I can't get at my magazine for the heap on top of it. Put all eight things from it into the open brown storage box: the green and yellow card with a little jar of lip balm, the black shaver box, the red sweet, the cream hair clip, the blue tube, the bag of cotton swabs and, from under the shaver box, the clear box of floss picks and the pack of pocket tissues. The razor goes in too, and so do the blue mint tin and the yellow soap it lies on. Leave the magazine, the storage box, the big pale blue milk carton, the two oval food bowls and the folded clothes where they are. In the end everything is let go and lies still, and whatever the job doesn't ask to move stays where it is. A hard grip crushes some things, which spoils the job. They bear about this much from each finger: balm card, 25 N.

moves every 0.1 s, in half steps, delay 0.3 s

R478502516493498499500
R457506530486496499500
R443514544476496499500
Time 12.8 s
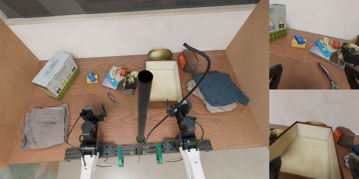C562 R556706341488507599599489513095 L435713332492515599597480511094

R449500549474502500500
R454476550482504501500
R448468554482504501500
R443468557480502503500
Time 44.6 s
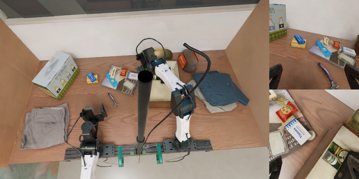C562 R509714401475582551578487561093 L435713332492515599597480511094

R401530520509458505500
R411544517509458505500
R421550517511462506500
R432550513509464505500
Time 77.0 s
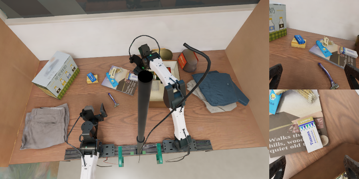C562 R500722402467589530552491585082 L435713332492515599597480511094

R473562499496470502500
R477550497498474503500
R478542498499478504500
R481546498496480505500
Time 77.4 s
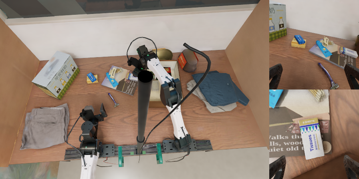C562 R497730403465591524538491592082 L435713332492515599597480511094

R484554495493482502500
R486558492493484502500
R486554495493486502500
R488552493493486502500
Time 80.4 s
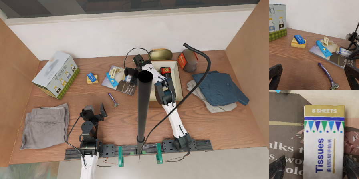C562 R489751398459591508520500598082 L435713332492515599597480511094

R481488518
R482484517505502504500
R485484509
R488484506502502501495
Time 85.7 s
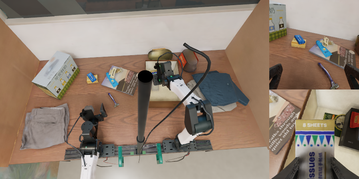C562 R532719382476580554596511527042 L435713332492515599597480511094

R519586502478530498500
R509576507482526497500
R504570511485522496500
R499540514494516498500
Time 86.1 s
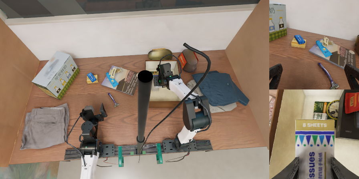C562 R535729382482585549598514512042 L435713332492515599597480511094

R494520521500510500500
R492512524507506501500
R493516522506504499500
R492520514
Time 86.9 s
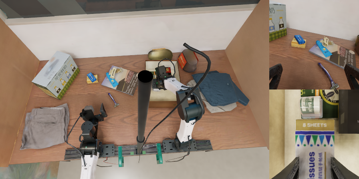C562 R535744384489591541599512500042 L435713332492515599597480511094

R496516512
R495514509
R497508508
R499502507
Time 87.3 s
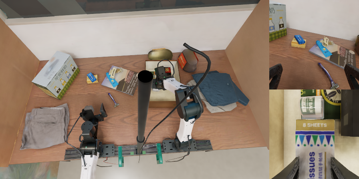C562 R534746385489590541599512500042 L435713332492515599597480511094

R502500507
R502500507
R502500507
R502502504
hold
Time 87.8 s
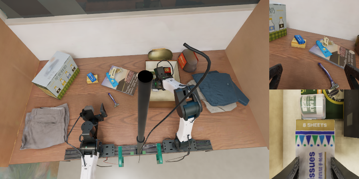C562 R533747385489590542599512500042 L435713332492515599597480511094

hold
hold
hold
R498502499500500500524
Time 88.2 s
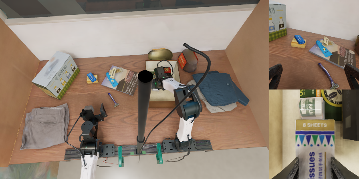C562 R534747386490590543599512499042 L435713332492515599597480511094

R498502499500500500524
R500502497500500500513
hold
R502502497
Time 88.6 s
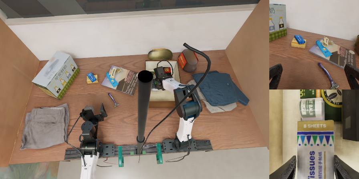C562 R534747386490590543599512499059 L435713332492515599597480511094

R502502497
R502502497
R502502497
R502502497
R502502497
R502502497
R502502497
R502502497
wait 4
R503474492
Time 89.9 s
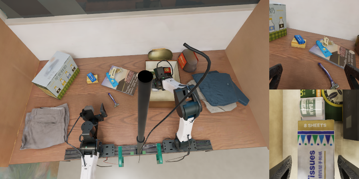C562 R533747386490590543599512499065 L435713332492515599597480511094

R505448486
R510404480503498502500
R509364485512494504500
R500340487518488503500
R492332491519482505500
R463342486519478505500
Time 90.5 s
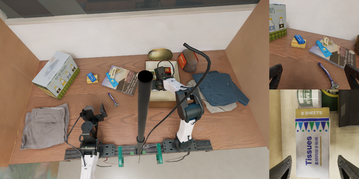C562 R535743380491592538599510499065 L435713332492515599597480511094

R434356477518474506500
R412398477514474505500
R400434479511476506500
R403458481508480506500
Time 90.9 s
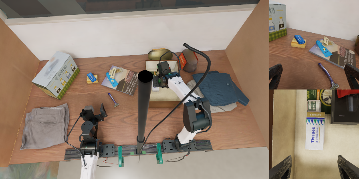C562 R536724376490591541600509503065 L435713332492515599597480511094

R436468488506490505500
R438476492505492504500
R431486495504492501500
R412494490502488501500
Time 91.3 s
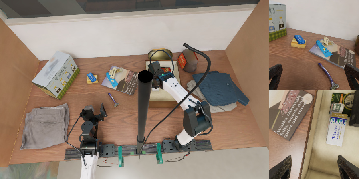C562 R520715370483589541598510519065 L435713332492515599597480511094

R435494495502492501500
R437494497502492501500
R430492496503492500500
R412498490501488498500
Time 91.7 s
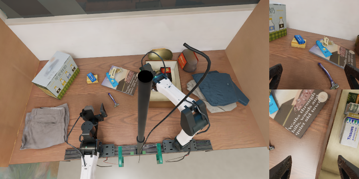C562 R509716367480590540596510526065 L435713332492515599597480511094

R434496494500492500500
R438496495498492499495
R431496495500490497495
R410500489500486497493
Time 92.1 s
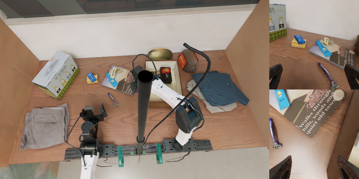C562 R498718364479590537594509532065 L435713332492515599597480511094

R432498490498490499495
R435498493498492499493
R428498495500492497493
R410504489500488497495
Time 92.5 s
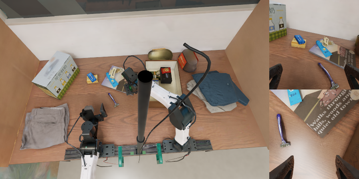C562 R488721362479592533592507539058 L435713332492515599597480511094

R432502490500490497500
R436508491498492496494
R431510495498492496495
R415518492498488496500
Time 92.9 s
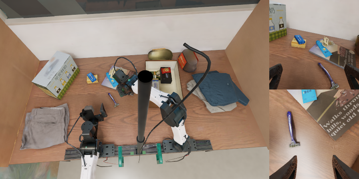C562 R477723359480593530590505544050 L435713332492515599597480511094

R436516491498492496500
R445526496498492496500
R449532501498492496500
R446540501498490496500
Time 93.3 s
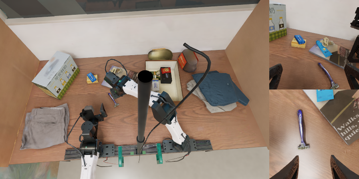C562 R467728357482595526587503549045 L435713332492515599597480511094

R454538495498490496500
R467532497500492497500
R476522502503492500500
R481518505502492501500
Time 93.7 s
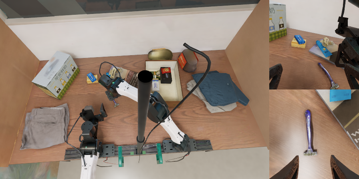C562 R460735357485596523585501552045 L435713332492515599597480511094

R481518505503492502500
R485520503502492501500
R487522500501494498500
R492528497498494496500
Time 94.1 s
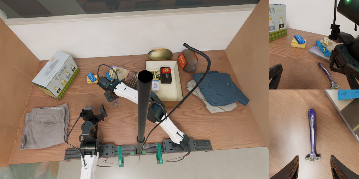C562 R458739357485596522584501554045 L435713332492515599597480511094

R492530497498494496500
R491528498500494497500
R490518500
R492514497
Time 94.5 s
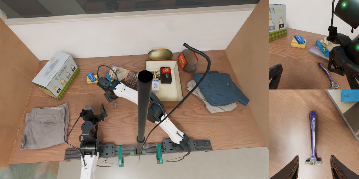C562 R457742358485596522583500555045 L435713332492515599597480511094

R494512495
R494512495
R494512495
R494512495
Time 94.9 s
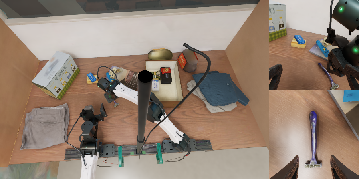C562 R456743358485596522583500556045 L435713332492515599597480511094

R495510496
R494504498
R496498499
R496494502
R496494502
R498494503
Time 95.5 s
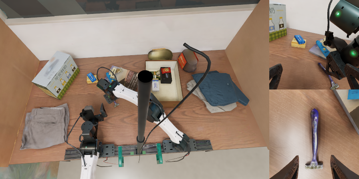C562 R456745357486597521582499557045 L435713332492515599597480511094

R498494503
R498494503
R498494503
R498494503
R498494503
R498494503
R499496502
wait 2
R500518503
R502534504
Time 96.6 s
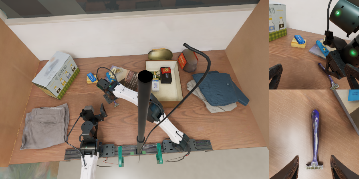C562 R456745357485597522582500557045 L435713332492515599597480511094

R507546501498502499500
R516560495495502494500
R519562495492502491500
R519558495492502491500
R516550495493502492500
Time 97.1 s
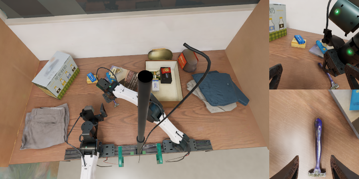C562 R453746359481595525582502557045 L435713332492515599597480511094

R512542497495502494500
R511540499495502494500
R511536499495502494500
R506528502495502496500
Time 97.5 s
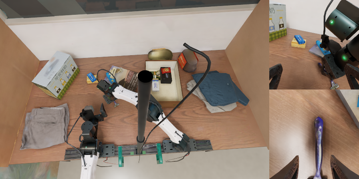C562 R453751360482595524582501557045 L435713332492515599597480511094

R499516507
R499508507
R503508502
R508512499495502496495
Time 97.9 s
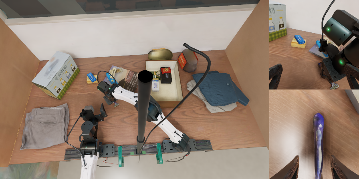C562 R453755359484596523582500557045 L435713332492515599597480511094

R510512497495500496495
R510514497495500496493
R511512496495500496493
R510512497495502496493
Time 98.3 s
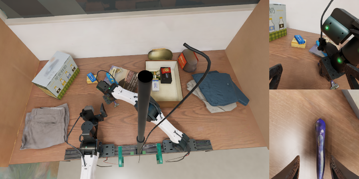C562 R452754360483596523582501557043 L435713332492515599597480511094

R507510498497502498493
R503506500498502499493
R502500501500502500493
R502498501499500502493
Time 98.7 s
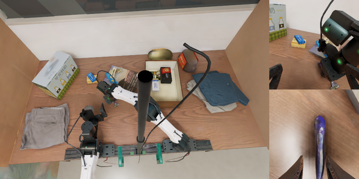C562 R453755360485596522582500557032 L435713332492515599597480511094

R502498501500500500493
R502498501500500500493
R500498500500500500493
R500498500500500500493
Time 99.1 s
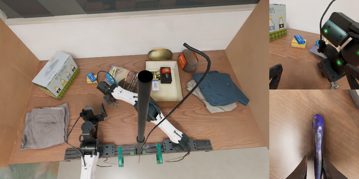C562 R453756360485596522582500557021 L435713332492515599597480511094

R500498500500500500494
hold
hold
R496482502499500502495
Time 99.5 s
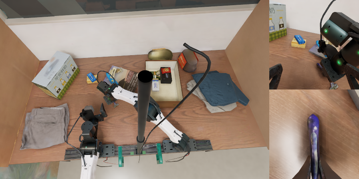C562 R453756360485596522582500557013 L435713332492515599597480511094

R492468504500500503506
R492438504503504502500
R499416502503506500500
R514390501506510499500
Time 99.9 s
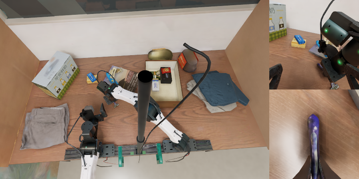C562 R453756359486597521582500557012 L435713332492515599597480511094

R525370504510514500500
R557364508514518498500
R572350521520520500500
R586370526520520500500
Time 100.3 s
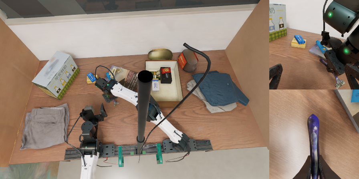C562 R455745358490598518583498556012 L435713332492515599597480511094

R597408522515520497500
R599448516510518490500
R572470508507514491500
R571470507507512491500
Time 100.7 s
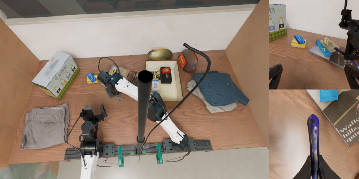C562 R466726360492597523587495548012 L435713332492515599597480511094

R579466506509512492500
R595458511509516492500
R571460512511512493500
R570462514512512494500
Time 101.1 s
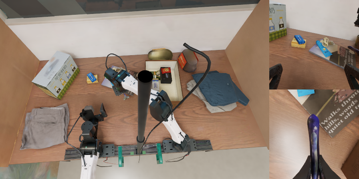C562 R476724361498597524590491543012 L435713332492515599597480511094

R579470506510510490500
R597468509509514489500
R571466512511510493500
R573466511509510492500
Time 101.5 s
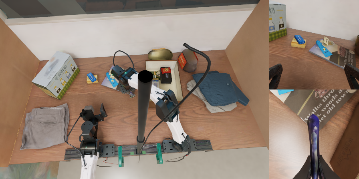C562 R487721363502597525592488537012 L435713332492515599597480511094

R579470506509508489500
R595468508507512488500
R574470506509508489500
R575470505509508489500
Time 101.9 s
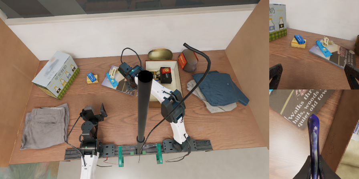C562 R499718365507596526595485529012 L435713332492515599597480511094

R580476501507508488500
R598474505505510486500
R576476503507508488500
R576484500507506488500
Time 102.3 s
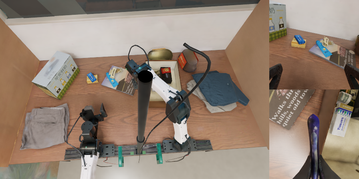C562 R510715367512596526596482523012 L435713332492515599597480511094

R581494497504506488500
R600498499504510485500
R573492503509506489500
R566502500509506489500
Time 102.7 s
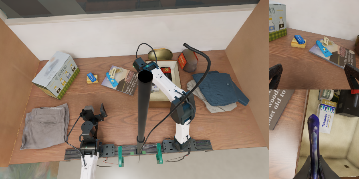C562 R520714368517595525596478518012 L435713332492515599597480511094

R568514497506506489500
R586526496505510486500
R566514496506506489500
R557522491504504488500
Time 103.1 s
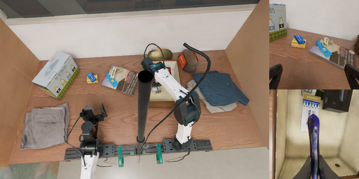C562 R532716368522595524596475512012 L435713332492515599597480511094

R556532490506504489500
R568548487505508486500
R555530487504506488500
R548532487504504488500
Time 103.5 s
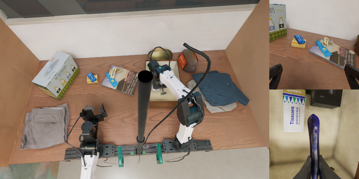C562 R542721368526594522596472507012 L435713332492515599597480511094

R549540490506504489500
R558556484503506487500
R546538483501504488500
R545540484500502490500
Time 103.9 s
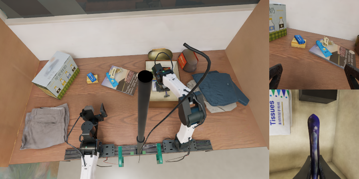C562 R549730368529593522595470503012 L435713332492515599597480511094

R544548486502500491500
R549554482499500492500
R537540481497498490500
R531536483496496492500
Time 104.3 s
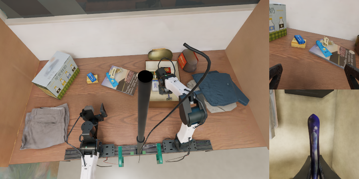C562 R556739367531592522595468499012 L435713332492515599597480511094

R529536485498496493500
R529538482496498492500
R526534480495498494500
R521530483495498494500
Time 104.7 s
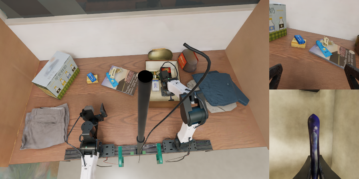C562 R560745366531592523595468499012 L435713332492515599597480511094

R519522485498498493500
R517522485496498495500
R518522483496498495500
R519524485496500495500
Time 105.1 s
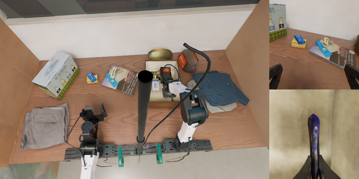C562 R563748366532592523595467499012 L435713332492515599597480511094

R516526482496500495500
R512522484496498495500
R509516485496498495500
R509512485496498495500
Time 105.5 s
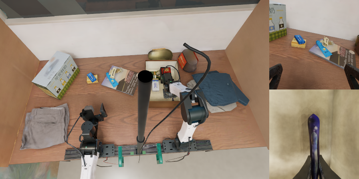C562 R564750365532592523594467499012 L435713332492515599597480511094

R509510485
R511510486
R510510487
R509508489
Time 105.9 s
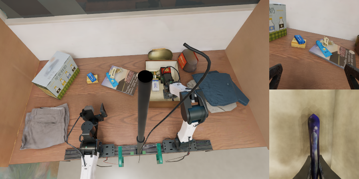C562 R565751365532592523594467500012 L435713332492515599597480511094

R506502495
R505500496
hold
hold
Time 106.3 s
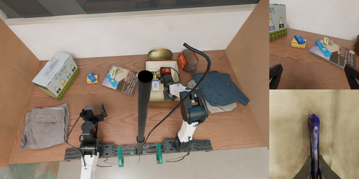C562 R565753364533592522594466501012 L435713332492515599597480511094

hold
R499498502502502501514
R499498502502502501512
R499500502502500501506
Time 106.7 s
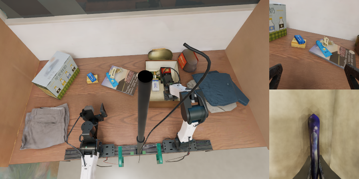C562 R566753363534591522594465501012 L435713332492515599597480511094

hold
hold
hold
hold
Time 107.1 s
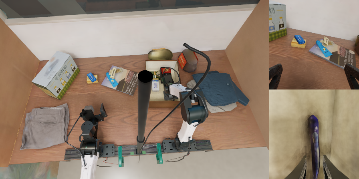C562 R566753364534591522594465500024 L435713332492515599597480511094

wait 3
R489474504 L493506525494496501500
R481452508 L486510547489494501500
R468422518 L478536564472488501500
R459398539512502501500 L475534569469486501500
R454394543516500502500 L471508571478484503500
